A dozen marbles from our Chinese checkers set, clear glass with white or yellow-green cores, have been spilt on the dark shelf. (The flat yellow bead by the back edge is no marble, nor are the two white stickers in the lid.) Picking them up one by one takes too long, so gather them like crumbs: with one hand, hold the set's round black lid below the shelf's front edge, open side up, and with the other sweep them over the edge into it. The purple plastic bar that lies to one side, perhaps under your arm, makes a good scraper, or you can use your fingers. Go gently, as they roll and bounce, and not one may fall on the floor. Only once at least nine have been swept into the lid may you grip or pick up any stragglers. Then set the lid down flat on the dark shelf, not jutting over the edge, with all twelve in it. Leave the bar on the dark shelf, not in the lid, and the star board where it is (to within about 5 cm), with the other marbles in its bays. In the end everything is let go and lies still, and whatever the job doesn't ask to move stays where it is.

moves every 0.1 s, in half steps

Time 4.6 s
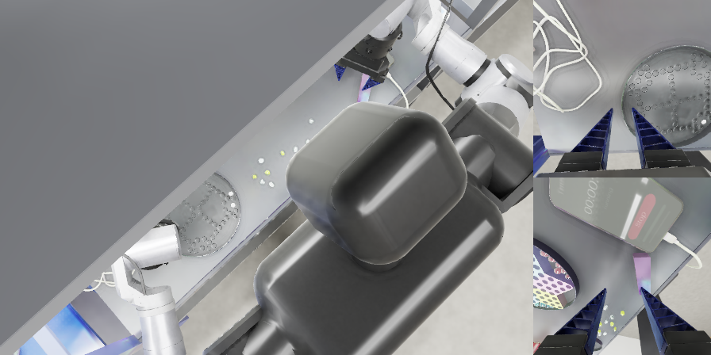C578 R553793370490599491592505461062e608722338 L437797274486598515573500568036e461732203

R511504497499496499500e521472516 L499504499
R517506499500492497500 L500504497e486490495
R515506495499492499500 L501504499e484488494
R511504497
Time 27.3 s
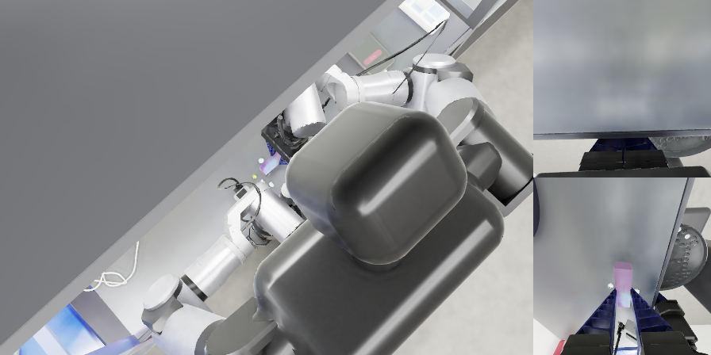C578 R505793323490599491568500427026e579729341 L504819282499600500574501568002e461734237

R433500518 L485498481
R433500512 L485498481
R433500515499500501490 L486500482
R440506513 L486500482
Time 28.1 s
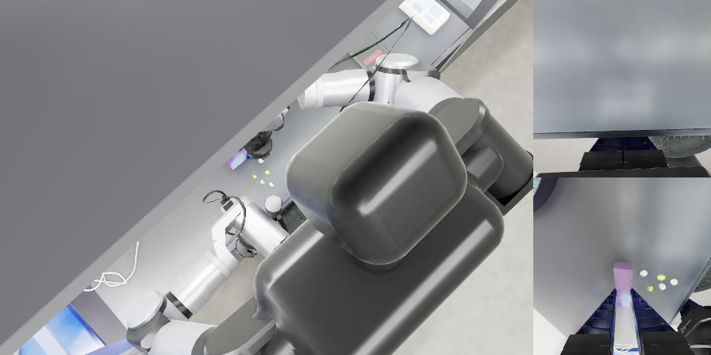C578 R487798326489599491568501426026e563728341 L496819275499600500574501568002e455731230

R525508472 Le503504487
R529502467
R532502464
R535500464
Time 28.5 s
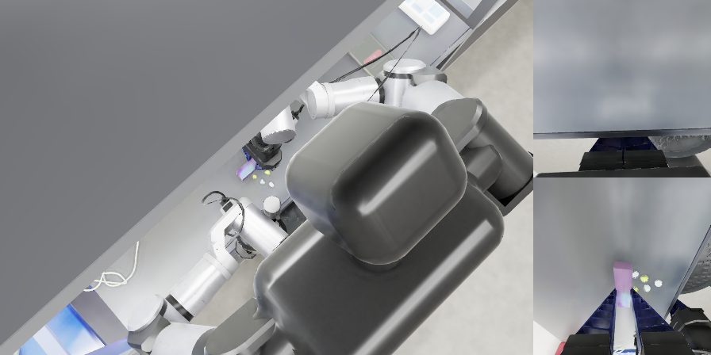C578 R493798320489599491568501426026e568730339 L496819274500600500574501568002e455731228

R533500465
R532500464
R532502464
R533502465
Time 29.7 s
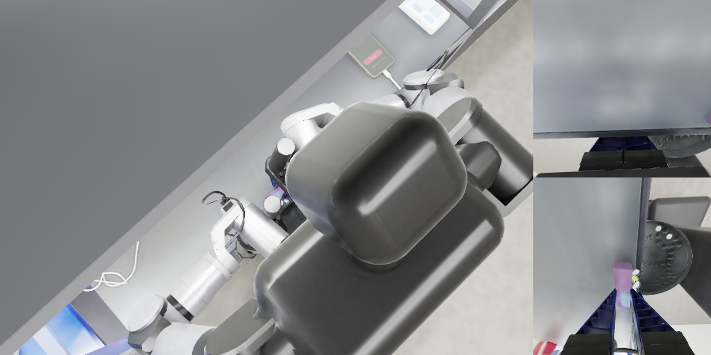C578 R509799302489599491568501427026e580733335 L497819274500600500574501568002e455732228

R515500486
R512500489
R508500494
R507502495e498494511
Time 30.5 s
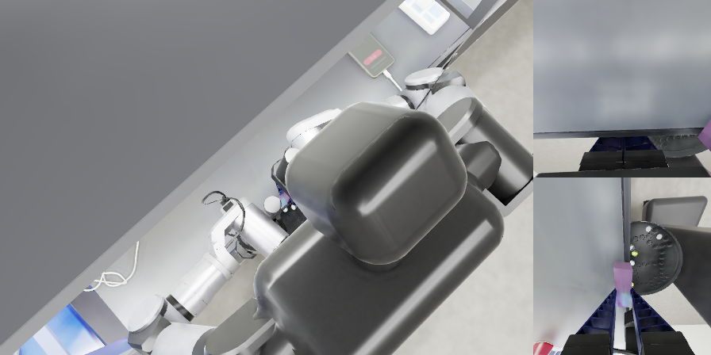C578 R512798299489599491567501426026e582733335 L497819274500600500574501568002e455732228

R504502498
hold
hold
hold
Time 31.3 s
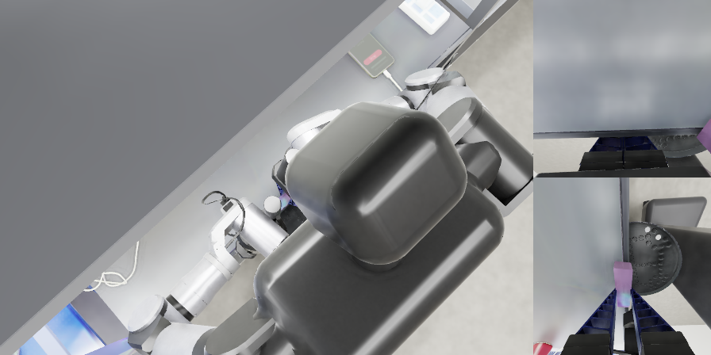C578 R512799299489599491567501426026e582733335 L497819274500600500574501568002e455732228

hold
hold
Le517514478
Le537526461
L504500496e547530456
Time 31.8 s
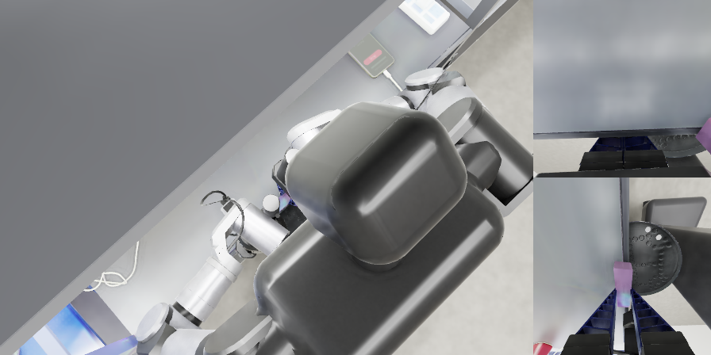C578 R512799299489599491567501426026e582733335 L497819275500600500574500567002e460735224

Le554530457
Le564532455
L497500495e574532453
L494502492e582530456
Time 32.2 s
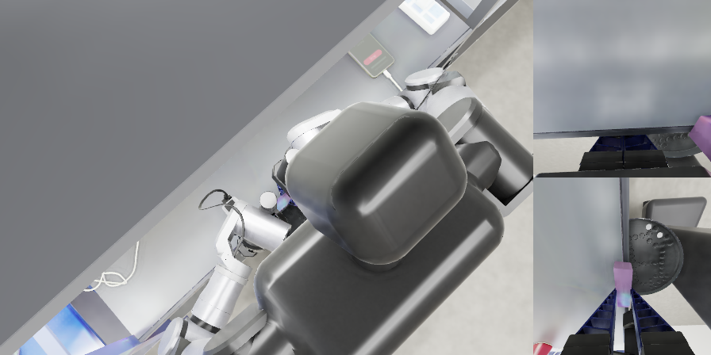C578 R512799299489599491567501426026e582733335 L498819276500600501574499567002e470739219

L494502489e587526460
L492502488e591522464
L492502488
L494504486
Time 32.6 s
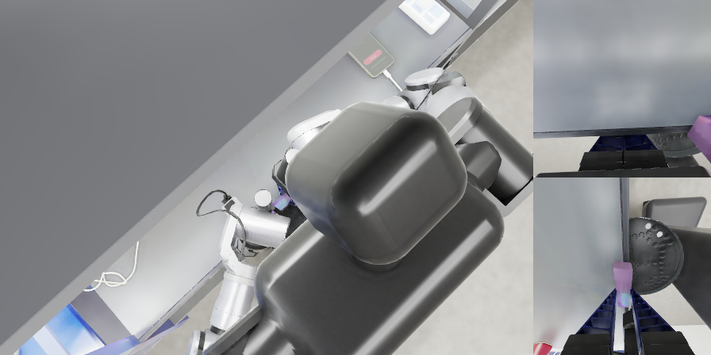C578 R512799299489599491567501426026e582733335 L498819275500600501574499568002e479742215

L491502489
L495502493
L498502496
L498500496
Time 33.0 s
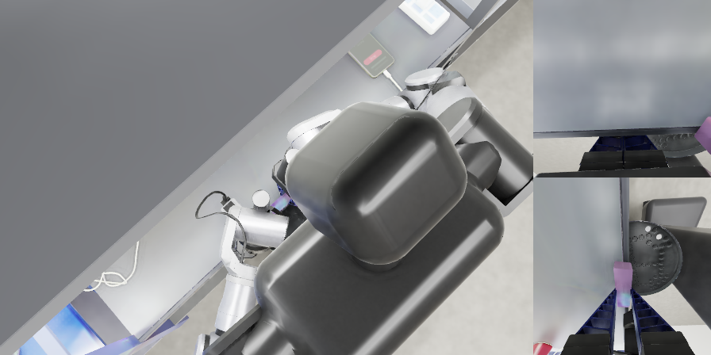C578 R512799299489599491567501426026e582733335 L497819274500600500574500568002e482743214

L497500497
hold
hold
hold
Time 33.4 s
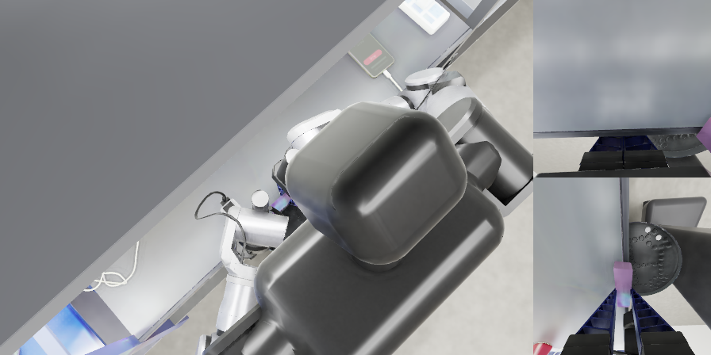C578 R512799299489599491567501426026e582733335 L497819274500600500574500568002e482743213

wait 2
R497498503 L481500483
R495498506 L462502464
R492498509 L452502455
R489498509 L454500456
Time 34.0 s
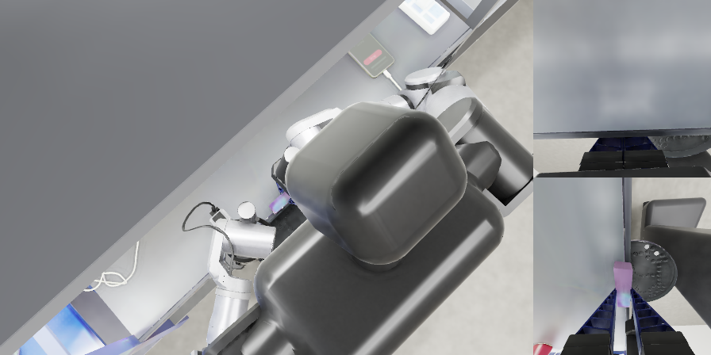C578 R512799300490599491567500426026e581733336 L489819267500600499574501567002e478740206

R489496509 L451500456
R489496509 L451500453e463472451
R488496508e490490515 L451500453501498499498e463468451
R488496508e491490516 L449500455
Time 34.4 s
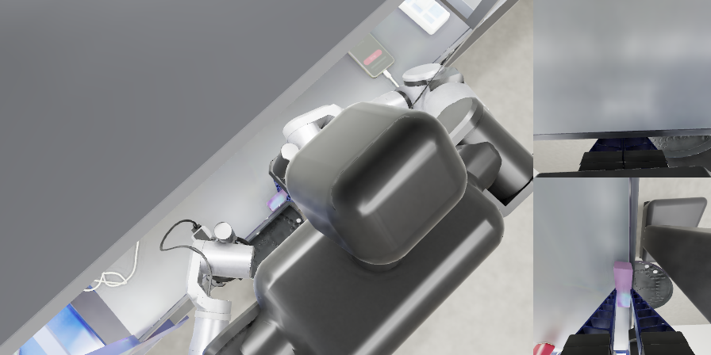C578 R510798301490599491567500426026e580732337 L479820257500600500573500568002e472735197

R491498510 L452500452
R491498508 L455500452
R489496509 L461502444
R489496509 L468500442
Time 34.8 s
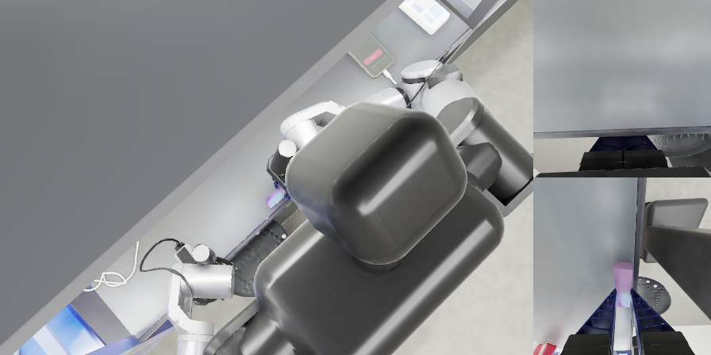C578 R509798303490599491567500426026e579731339 L470820247500600500573500568002e468728188

R489496509 L481500435
R488496508 L489500434
R488496508 L500500431
R488496508 L506498433
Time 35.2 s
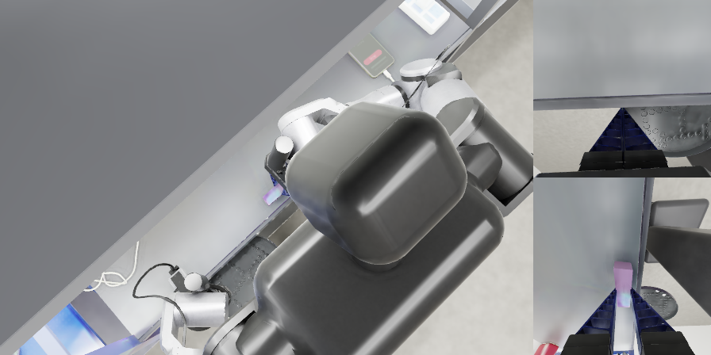C578 R508798305490599491567500426026e578731339 L468820235500600500573500568002e468721178

R488496508e491490513 L510498431
R486496509e491490513 L510498431
R489496512 L510494431501498501498
R489496509 L510488434
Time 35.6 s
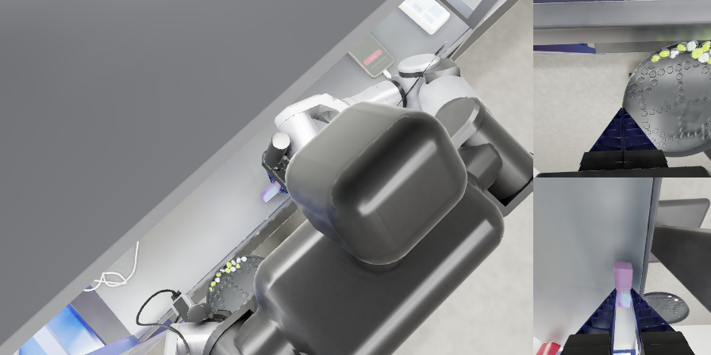C578 R507797307490599491567500426026e577729341 L470819219500600501573500569002e471709168

R488496508499498501490 L511466448503496503498
R488496508 L508448467506492505498
R488496511 L509436484509490508498
R488496511 L511432491509490508498
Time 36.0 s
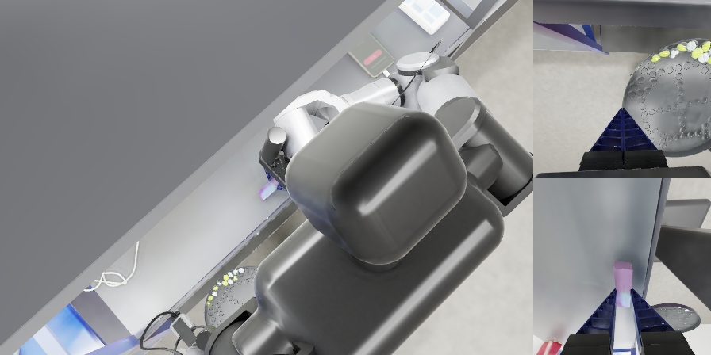C578 R505797308490599490568500427026e576729342 L471808212494600505568500573002e474696161

R488498511 L511432497509490508498
R489498509 L507432498509490508498
R489496509 L498446520507490507498
R488496508 L487460542504492504498
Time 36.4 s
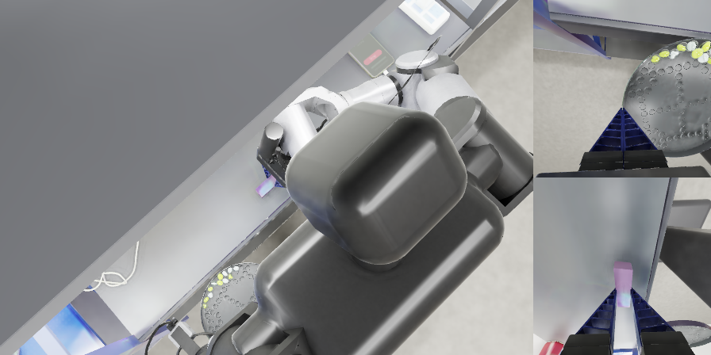C578 R504797310490599490568500427026e575728342 L471796214489599509563500578002e477687158

R488496508 L475480561504494504498
R488496508 L470494567504496504498
R486496506 L471502568
R486496506 L471502568503496500498
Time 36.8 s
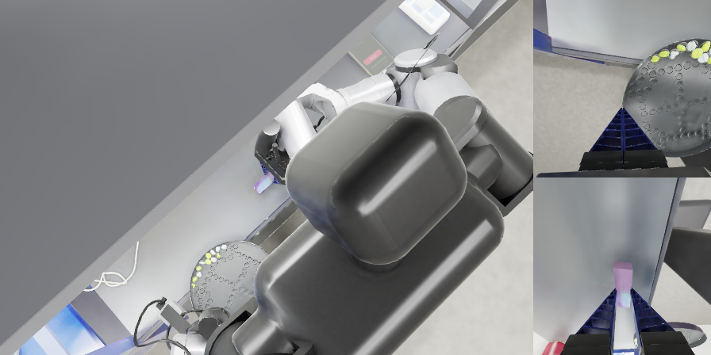C578 R503797312490599491568500427026e574728343 L466795226486599510560500580002e473698162

R489496506 L468502566
R488496508 L468502566501496501498
R490498505 L468502566503496503498
R492500503 L470502567503496503498
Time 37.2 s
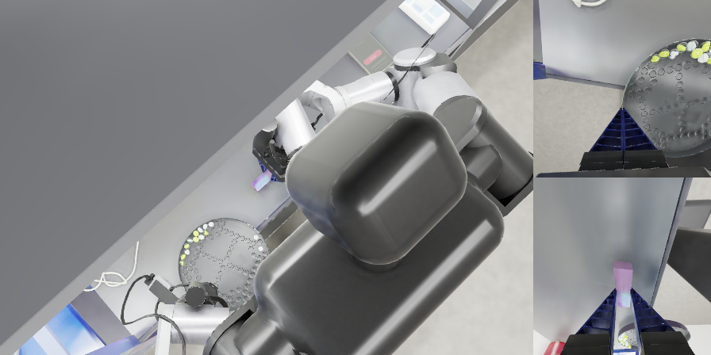C578 R501797313490599491568500427026e573727343 L459795239485598511557500582002e468711171

R492500500 L470502564
R493502499 L471502565501496501498
R493502499 L470502564
R494502500 L473502564501496501498
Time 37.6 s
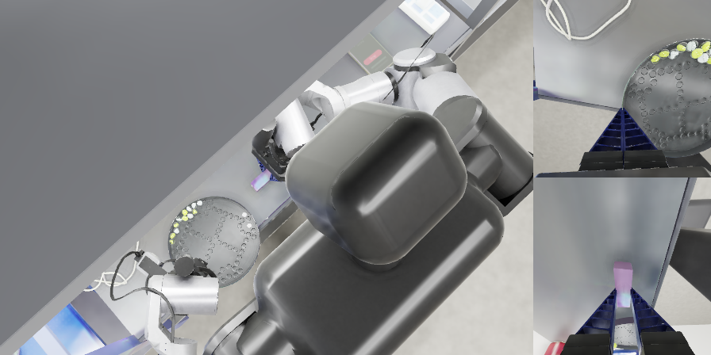C578 R501798314490599491568500427026e573727343 L453796252484598511555500584002e463721182

R496502499 L470502564
R494502498 L472502561501496501498
R494502498 L481502539
R496502499 L486504531e478502528
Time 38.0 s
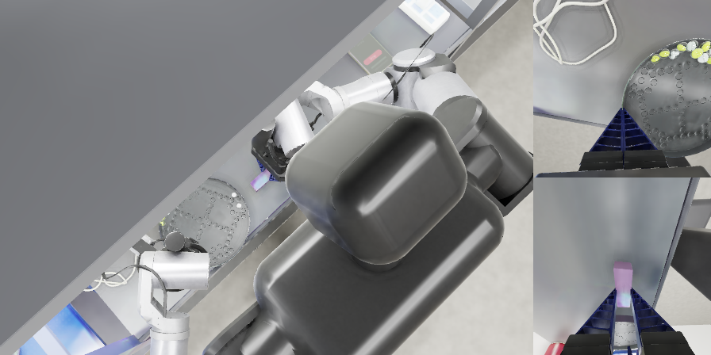C578 R501798314490599491568500427026e573727343 L449796263483598511553500585002e460726192

R496502499 L485504529500498500498e475500531
R497502497 L483502531
R497500497 L489504525
R497500497 L495502514
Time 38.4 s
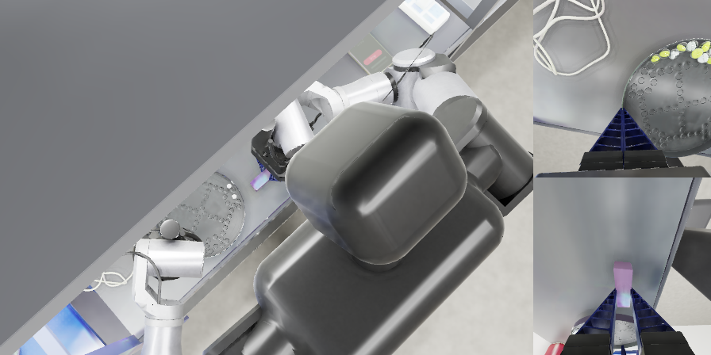C578 R501799314490599491568500427026e573727343 L446797268482598511552499585002e457726197

R497500497 L498508506
R497500497 L499514504
L499514504e489494506
R499502499 L498512506500498500498e486492506
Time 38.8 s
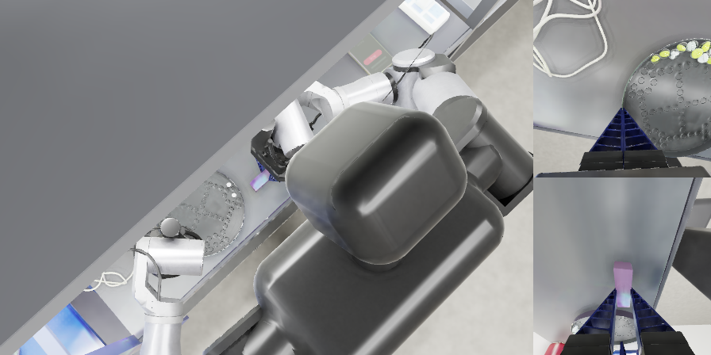C578 R500799314489599490568500427026e573727343 L446799268482598511552499585002e456726198

L497512503
L499512504
L499510504
L499504504
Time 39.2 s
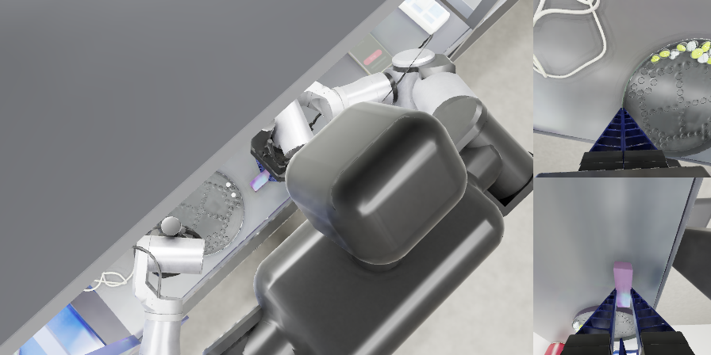C578 R500799314489599490568500427026e573728343 L446801269483598511551500586002e456726198

hold
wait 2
R500502500500500500531 L499500501500500500528
R500502500500500500531 L499500501500500500528
R500500500500500500525 L499500501500500500520
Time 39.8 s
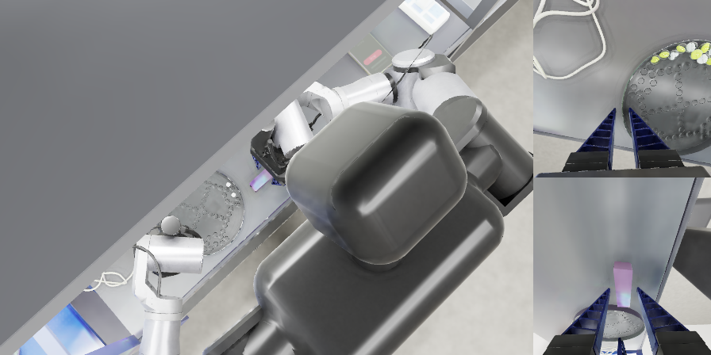C578 R500799314489599490568500427052e573728343 L445801269482598511551500586027e456726199

R500500500500500500506
hold
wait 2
R500476500 L501482499
R500452500 L501462499
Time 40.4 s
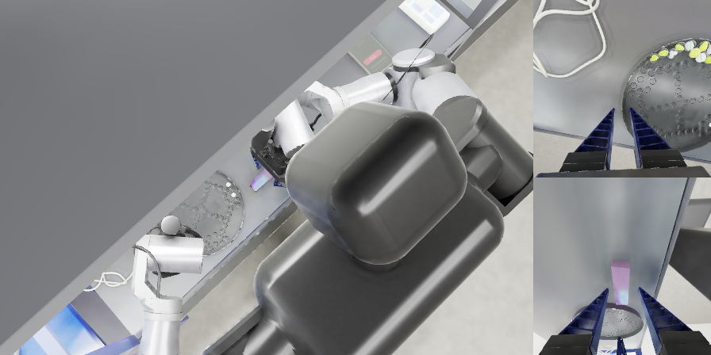C578 R501796313490599490568499427055e573727343 L446799269483598510551500586029e455726198

R493438505512498511510 L496448502507500507513
R493436507522500520510 L496446504513500512513
R499440499523498523515 L499454499515500516524
R501448496523498523510 L499460499517500517518e502476462
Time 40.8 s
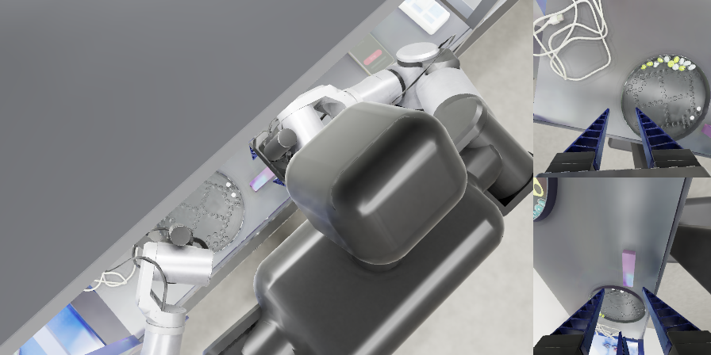C578 R499784314476597505566520428071e575726345 L445789270474594520551496586054e455723194

R503472497513498512505 L504472498512502511525e498478469
R504492496 L504482498507502507517
Re497484516 L501486499506500505509
Re494482519 L500488497506500505500
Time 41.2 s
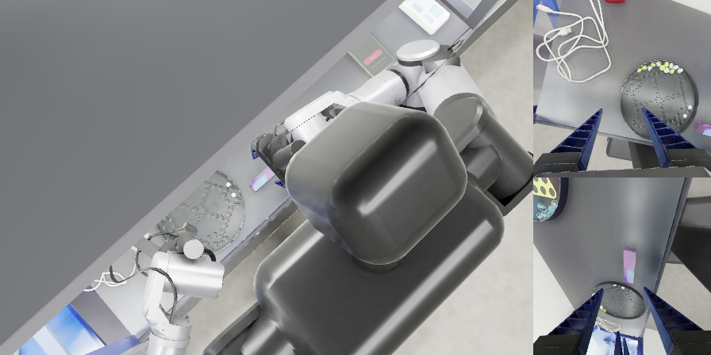C578 R500782314473596508566524429074e575725346 L445785270469592526552494585074e455720189

R499498504 L500488497506500505500
L500490497504500504500
L501494499
hold
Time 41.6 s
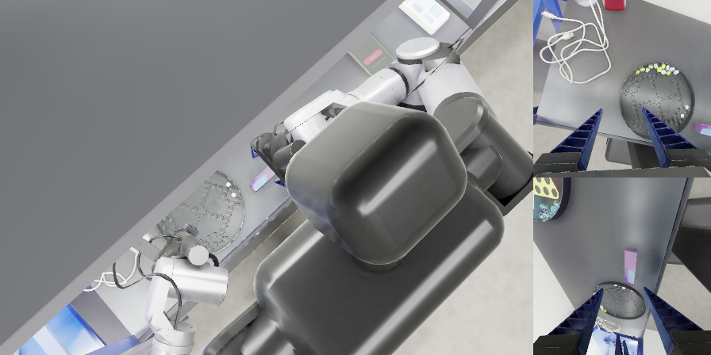C578 R500781314473596508566524429074e575724347 L445784270467590528552493585074e456720187

hold
hold
hold
hold
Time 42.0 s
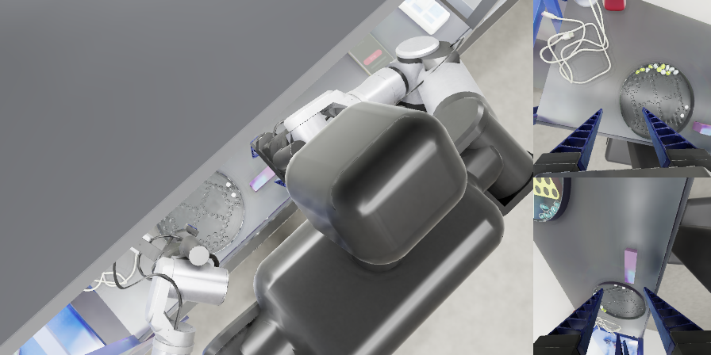C578 R500781314473596508566524429074e575724347 L445784270467590528552493585074e456720187

hold
hold
hold
hold
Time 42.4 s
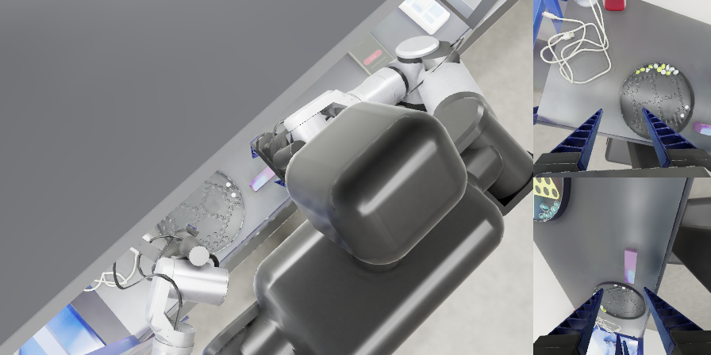C578 R500781314473596508566524429074e575724347 L445784270467590528552493585074e456720187

hold
hold
hold
hold
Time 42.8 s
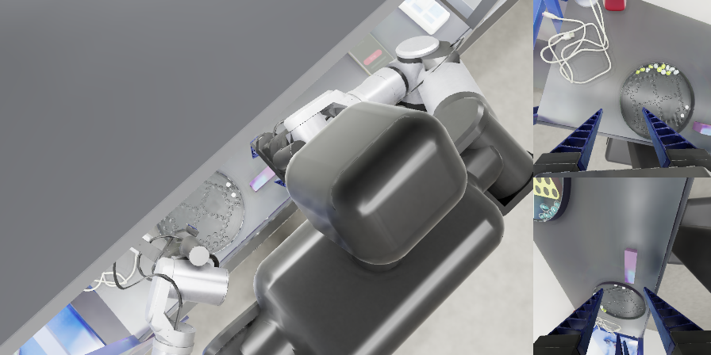C578 R500781314473596508566524429074e575724347 L445784270467590528552493585074e456720187

hold
hold
hold
hold
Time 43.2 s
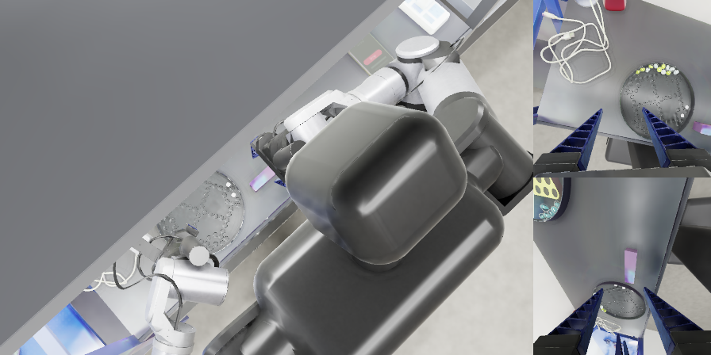C578 R500781314473596508566524429074e575724347 L445784270467590528552493585074e456720187

done
